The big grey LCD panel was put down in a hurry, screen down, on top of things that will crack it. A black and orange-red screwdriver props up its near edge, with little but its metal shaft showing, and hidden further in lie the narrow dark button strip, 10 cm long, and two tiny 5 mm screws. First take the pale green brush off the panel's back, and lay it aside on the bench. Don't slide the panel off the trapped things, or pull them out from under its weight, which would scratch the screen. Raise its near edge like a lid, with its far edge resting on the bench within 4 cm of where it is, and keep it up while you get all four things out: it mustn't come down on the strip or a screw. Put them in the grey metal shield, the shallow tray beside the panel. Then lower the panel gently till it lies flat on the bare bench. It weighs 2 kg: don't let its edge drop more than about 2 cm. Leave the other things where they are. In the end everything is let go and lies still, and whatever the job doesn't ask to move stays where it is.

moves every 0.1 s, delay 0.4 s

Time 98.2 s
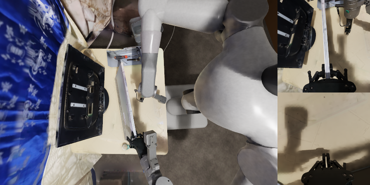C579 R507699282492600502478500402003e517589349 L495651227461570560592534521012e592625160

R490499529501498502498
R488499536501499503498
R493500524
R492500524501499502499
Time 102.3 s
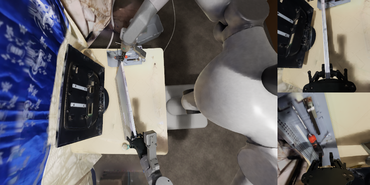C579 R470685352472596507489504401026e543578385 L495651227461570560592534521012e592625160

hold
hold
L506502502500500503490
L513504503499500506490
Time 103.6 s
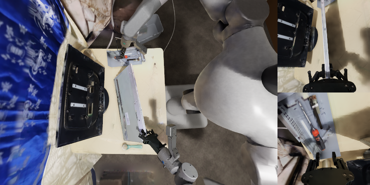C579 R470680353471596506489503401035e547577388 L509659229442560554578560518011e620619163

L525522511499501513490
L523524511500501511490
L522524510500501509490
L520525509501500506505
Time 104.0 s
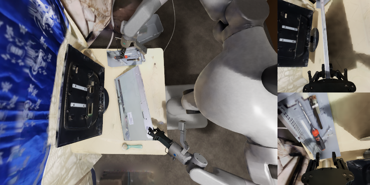C579 R470680353471596506489503401035e547577388 L520669231429548551562578513012e637614171

L518526509502500503500e507508515
L515527508502500501505
L511525507
L508522506502500501505
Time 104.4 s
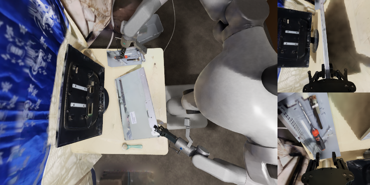C579 R470680353471596506489503401035e547577388 L529680234423539550550586510013e643614177

L505518506
L502513505
L501509505501501501490
L499505505
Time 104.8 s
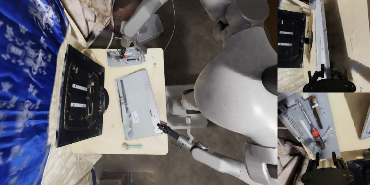C579 R470680353471596506489503401035e547577388 L535693235423539550550586510017e644618181

L499503505
L496500504502500501516
L494498504502500501516
L493498503502500501525
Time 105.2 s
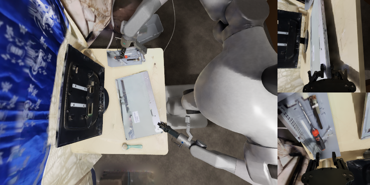C579 R470680353471596506489503401035e547577388 L537699235423539550550586510018e643620183

L493498502501500501514
L493498501501500499520
L492497500501500498513
L495498500502500494514
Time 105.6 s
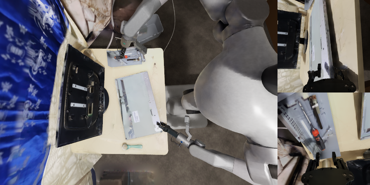C579 R470680353471596506489503401035e547577388 L536700236423538551549586510036e642622183

L498499499502500490509
L504500498502500490506
L508501497502500490500
L511501496501501494500
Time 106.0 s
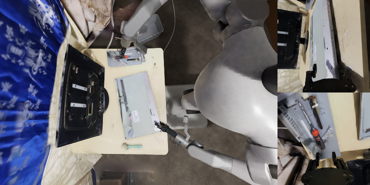C579 R470680353471596506489503401035e547577388 L533700236424540552553584513060e641622183

L512500495
L510494495502500492500
L508488494504500485500
L504480493504501484500
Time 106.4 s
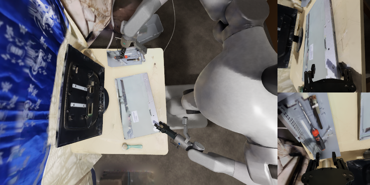C579 R470680353471596506489503401035e547577388 L535700234429547552562577515066e641620181

L504479492503501483500
L499469484502501488500
L495460477502501493500
L494457472500501497500
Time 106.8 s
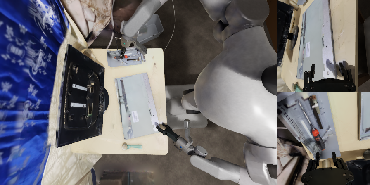C579 R470680353471596506489503401035e547577388 L539697232437555554573566518066e642615177

L493456471
L497474484
L500493496
L502499503
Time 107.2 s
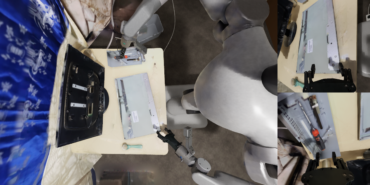C579 R470680353471596506489503401035e547577388 L537682222446563556582553520066e641605169

L502499503
L502499503
L502499503
L501499502
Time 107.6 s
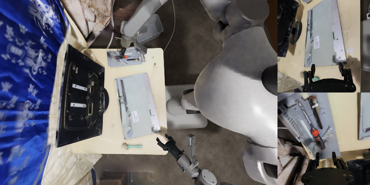C579 R470680353471596506489503401036e547577388 L536676217446563556582553519066e642600167

hold
hold
hold
hold
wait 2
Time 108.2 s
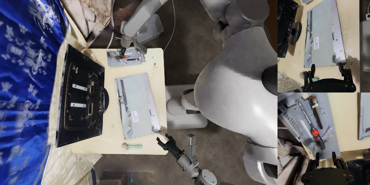C579 R470680353471596506489503401036e547577388 L536675218446563556583553519066e642600167

hold
hold
hold
hold
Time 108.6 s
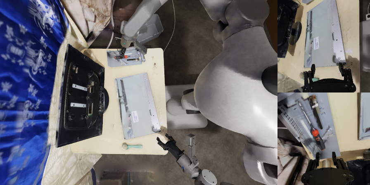C579 R470680353471596506489503401036e547577388 L536675218446563556583553519066e642600167

hold
hold
hold
hold
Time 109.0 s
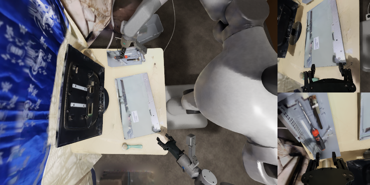C579 R470680353471596506489503401036e547577388 L536675218446563556583553519066e642600167

done
